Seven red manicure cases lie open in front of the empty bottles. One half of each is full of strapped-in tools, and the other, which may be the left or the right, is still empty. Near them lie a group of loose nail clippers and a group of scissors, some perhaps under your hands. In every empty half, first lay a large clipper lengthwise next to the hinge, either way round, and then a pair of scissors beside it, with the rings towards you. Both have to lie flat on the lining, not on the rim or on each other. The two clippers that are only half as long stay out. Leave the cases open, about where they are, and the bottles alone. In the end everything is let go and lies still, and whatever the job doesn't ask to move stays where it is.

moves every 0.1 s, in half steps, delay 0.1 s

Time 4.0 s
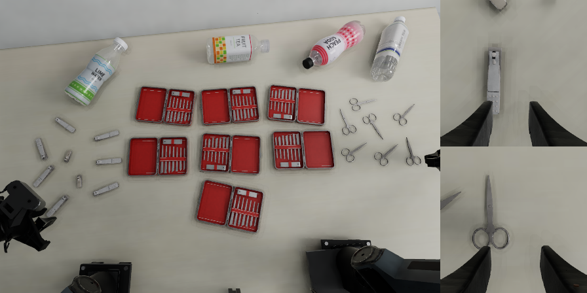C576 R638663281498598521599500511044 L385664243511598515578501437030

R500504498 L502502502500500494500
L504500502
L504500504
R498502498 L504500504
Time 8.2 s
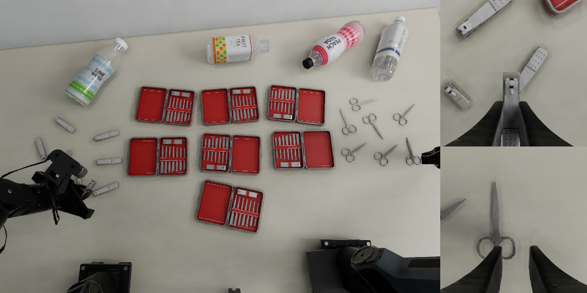C576 R636666283495598520599503511024 L413660259513598514585497447012

R489512507 L579486522502486504490
R489512507 L578486524502486504490
R487510507 L578484530504486504490
R487512507 L575482538508486503490
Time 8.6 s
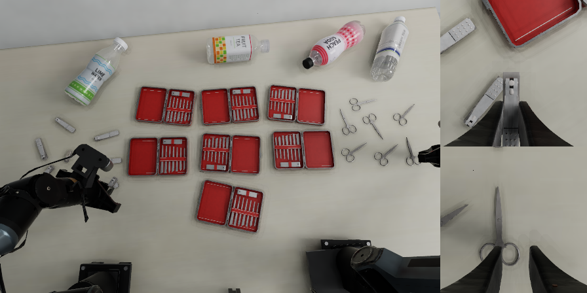C576 R635667285495598520599503511024 L427659261511599511588496452012

R487512507 L575484540508484503490
R489512507 L577488540508484503490
R489512507 L579488540506486502490
R489510507 L581488540508486503490
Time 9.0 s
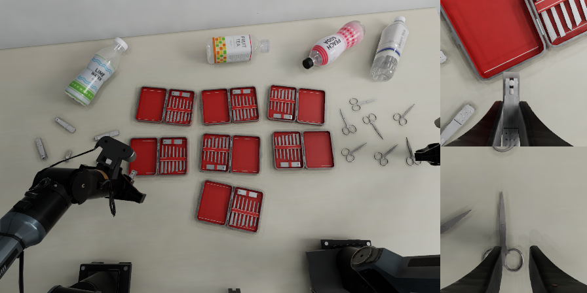C576 R634668286495598520599503511024 L440658265508599512591497459012

R487510507 L581490540508486501490
R487512507 L582492536506486500490
R487512507 L582492536506488500490
R487512507 L584492536504488500490
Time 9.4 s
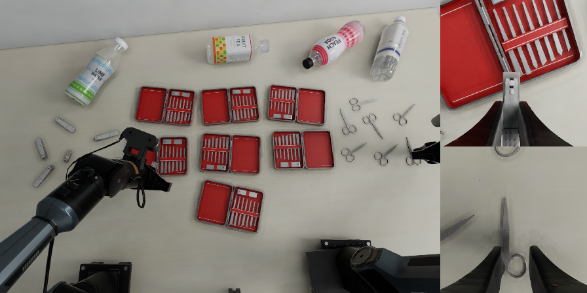C576 R633669287495598520599503511024 L453658271506599514594499466012

R487512507 L582492534504488500490
R487516507 L582494532504488502490
R487520509 L582494532504486502490
R487522509 L582494530504486500490
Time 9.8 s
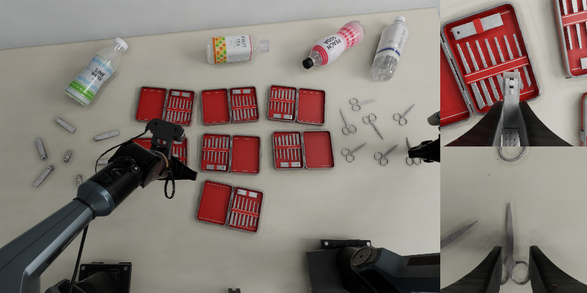C576 R632670288495598520599503511024 L467658276505599515596500472012

R490520505 L582496530504486500490
R492516501 L584496532504488500490
R494514500 L582496532504488500490
R496512502 L582496532506488500490
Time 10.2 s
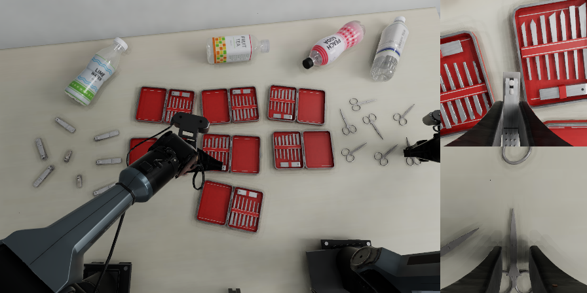C576 R631672289495598520599503511024 L481660280503599515598500478012

R496512502 L582498530506488500490
R496512500 L582500530504488500490
R496510502 L576500528504488500490
R494510500 L566500525504488500490
